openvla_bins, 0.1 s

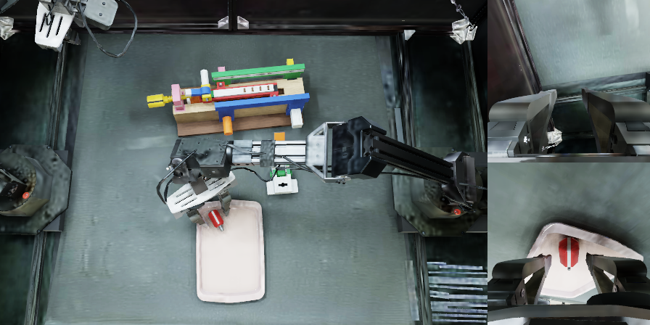R -64 125 965, 23 63 74, 87 -47 13, 41. L -331 -261 852, 4 16 99, -21 97 -15, 29. Camera 993, 1 -25 -97

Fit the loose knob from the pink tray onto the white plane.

128 128 128 128 128 128 172 128 128 128 128 128 128 124
